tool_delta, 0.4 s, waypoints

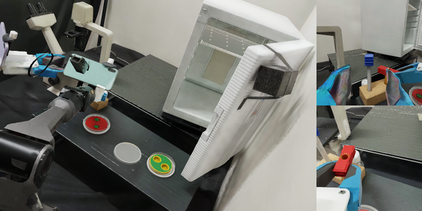R -68 553 796, 16 46 87, 98 2 -19, 24. L -202 480 814, 88 -3 47, 47 1 -88, 45. Camera 775, 17 56 81, 96 -29 0

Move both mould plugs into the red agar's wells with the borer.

R498501500500500500476 L500500500500500500501
